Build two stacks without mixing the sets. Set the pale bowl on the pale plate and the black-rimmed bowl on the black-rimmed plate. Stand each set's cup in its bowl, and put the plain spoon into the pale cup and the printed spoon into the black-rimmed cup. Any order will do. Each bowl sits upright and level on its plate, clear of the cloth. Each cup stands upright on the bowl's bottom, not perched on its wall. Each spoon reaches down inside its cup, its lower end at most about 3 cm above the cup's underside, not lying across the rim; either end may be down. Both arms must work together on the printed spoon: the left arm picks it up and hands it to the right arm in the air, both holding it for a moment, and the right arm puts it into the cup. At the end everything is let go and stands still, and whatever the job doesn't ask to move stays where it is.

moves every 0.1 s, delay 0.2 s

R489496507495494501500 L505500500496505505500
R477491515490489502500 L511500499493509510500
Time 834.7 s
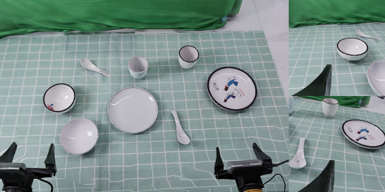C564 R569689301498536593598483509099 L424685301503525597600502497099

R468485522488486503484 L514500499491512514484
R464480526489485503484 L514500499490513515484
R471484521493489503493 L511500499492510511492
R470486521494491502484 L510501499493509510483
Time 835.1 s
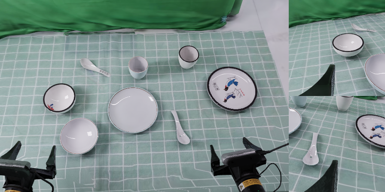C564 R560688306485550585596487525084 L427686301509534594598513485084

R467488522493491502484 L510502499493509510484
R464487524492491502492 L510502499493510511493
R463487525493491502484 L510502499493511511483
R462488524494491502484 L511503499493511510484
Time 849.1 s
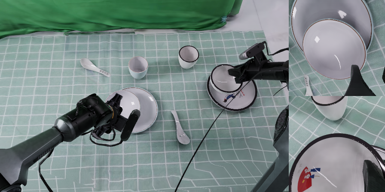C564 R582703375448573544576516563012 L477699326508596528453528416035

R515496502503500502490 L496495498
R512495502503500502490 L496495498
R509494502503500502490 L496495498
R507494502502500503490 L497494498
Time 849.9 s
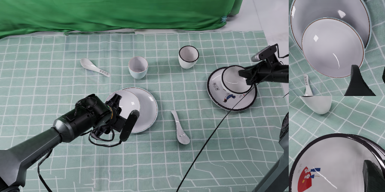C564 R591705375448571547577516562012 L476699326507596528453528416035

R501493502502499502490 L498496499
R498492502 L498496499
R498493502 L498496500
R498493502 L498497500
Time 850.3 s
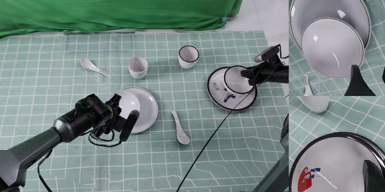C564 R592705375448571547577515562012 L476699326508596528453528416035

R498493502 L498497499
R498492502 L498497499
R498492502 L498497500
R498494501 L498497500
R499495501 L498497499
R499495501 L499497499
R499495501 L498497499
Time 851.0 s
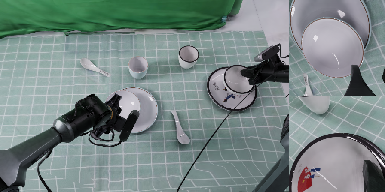C564 R592704375447570547576515563012 L476699326507596528453528416035

R499495501 L498496500
R499495501 L498496500
R499495501 L498497499
R499495501 L499497499
R499496501 L499497499
R500497501 L498496500
R500498500 L498496500
L498497500
L499496499
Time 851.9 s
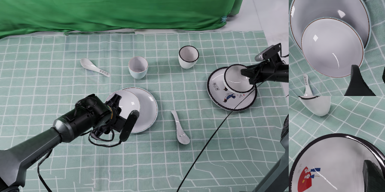C564 R592703375446569548576516563012 L476699326507596528453528416035

L499496499
R497507500 L499511503
R495515500 L499526507
R494521499499499500490 L500535510
R494526500 L501535511
R494527500 L502530510
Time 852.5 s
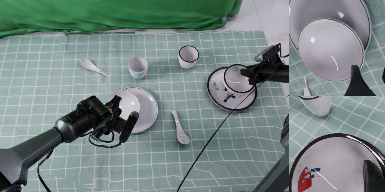C564 R591705375445569548576515564012 L476705326507596528452528417035

R495522500 L502521508
R495517500 L502514506
R497511500 L501508504500500500488
R497508500 L501504503500500500488
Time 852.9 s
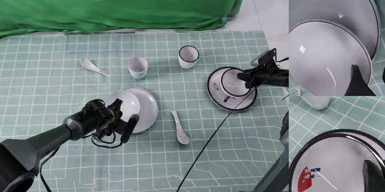C564 R591711375445569548575516564012 L476713329507596528452528417035

R497507499499500499516 L500502502500499500470
R497507499499500499516 L501500503500500499475
R498506498499500499515 L500500502500500499490
R499506497498500499505 L500500502500500499494
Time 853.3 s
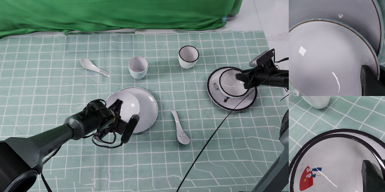C564 R590711376445568548575516564025 L476714329507596528451528417007

R507496489 L500481503501499499494
R515485482 L500462503501499499494
R508476489495504495500 L515465503
R498472499492508491500 L531473503502499497494
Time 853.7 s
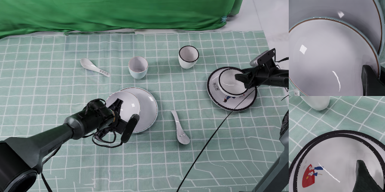C564 R592708375445568549575515564030 L476712329506596527451527417006

R491477507491509491500 L536484504502499496494
R480483512492508491518 L526491502501500497494
R473490514493508491518 L513494501
R468492515493508490508 L506494502
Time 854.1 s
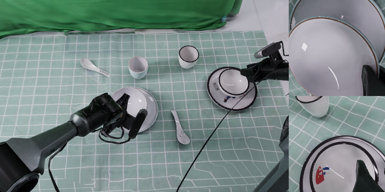C564 R589698375453575547581516556039 L483706330507596528452527417006

R476495512495506492500 L505493502
R476495512496507492518 L506493503
R473495512497507492518 L506493503502499498494
R469494514497508491508 L505493502
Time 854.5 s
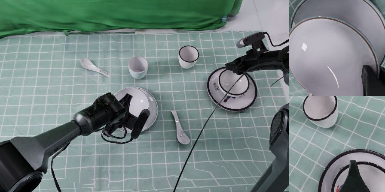C564 R578695378460581543585515551056 L483707330506596527451526417006

R475495512498506493500 L506492502502499498495
R474495512499506493517 L505492502
R472495512499507492517 L505492503
R469495514499508492509 L505492503502500498495
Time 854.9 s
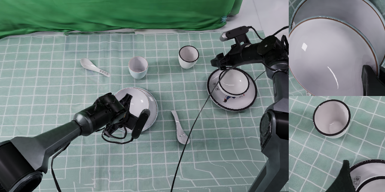C564 R567693381467585541588512545073 L484707329506596527452526416006

R474495512500506493500 L505492503502500498494
R478498511501506493518 L505492503502500498495
R482501509500505494517 L505492503502500498495
R484503509500505494508 L505492503502500498495
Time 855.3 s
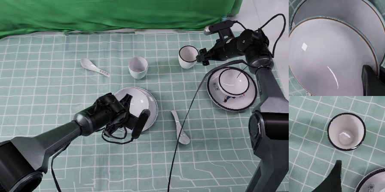C564 R556690383475588541592508539091 L484707329506596527452526416006

R486504509500504494500 L505493502
R488505507500503495500 L503495502
R491505505500503495500 L502497501
R493505505500502496500 L501497501
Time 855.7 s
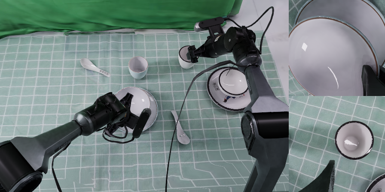C564 R550689385480589542594505534098 L485706330507596528452527416006

R494505505500502496500 L501497501
R494505505500501496500 L501497501
R493505505500501496500 L501497501
R495505504500501496500 L501497501
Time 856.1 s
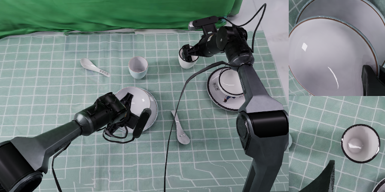C564 R547689385483589542595503531098 L485706330507596528453527416006

R497505503500500496500 L501497501
R500505503501500497500 L501498500
R501505503501500497500
R502505504501500497500
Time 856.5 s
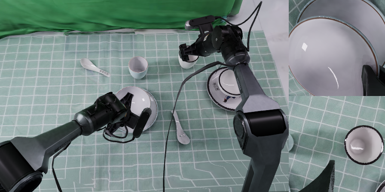C564 R545689385484590541595503531098 L485705330507596528453528416006

R502505504501500497500
R501505504501499497500
R501505504501499497500
R501505503501499497500
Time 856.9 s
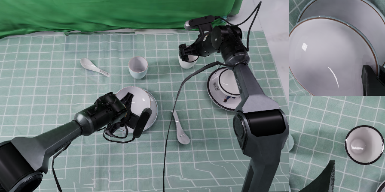C564 R545689385484590541595503530098 L485705330507596528453528417006

R501505503
R501505503
R501505503
R501505503
R501505503
R502504503
R501503503
R500501503
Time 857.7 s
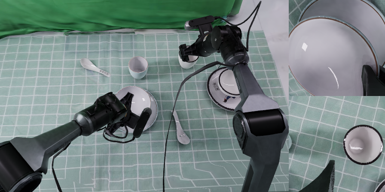C564 R546690385486590541595501531098 L485705330507596528453528417006

R500501503
R500500503
R500500503
R500500503
R500500503
R500500503
R500500502
hold
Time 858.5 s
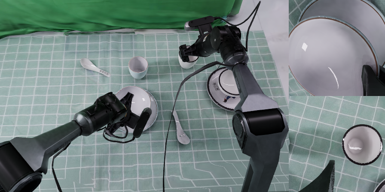C564 R546691386486590541595500531098 L485705330507596528453528417006

hold
hold
hold
R498512505 L500508502501500497495
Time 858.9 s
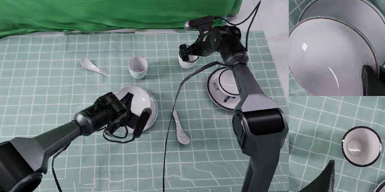C564 R546690386486590542595500531098 L485705330507596528453528417006

R497523511 L500517503502500494495
R496532515 L500521504502500494495
R495535517 L499521506501499495495
R495529516 L500516506500499496495
R495523515 L500514504
